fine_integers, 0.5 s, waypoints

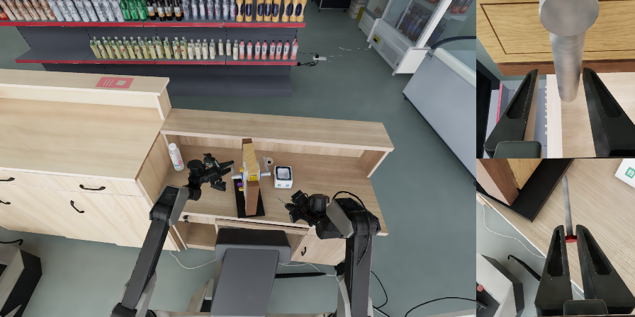R 412 -207 144, 65 53 -54, 62 -78 -2, 9. L 567 46 235, 46 -89 0, 1 0 -100, 34. Camera -59 5 1013, 65 1 -76, 1 -100 0
41221,-20655,14355,-23642,-8156,-12766,911,56715,4599,23546,-4662,19463,-19480,3447

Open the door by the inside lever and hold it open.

41336,-20495,16239,-23328,-8330,-13366,0,56698,4577,23571,-4704,19482,-19479,3498
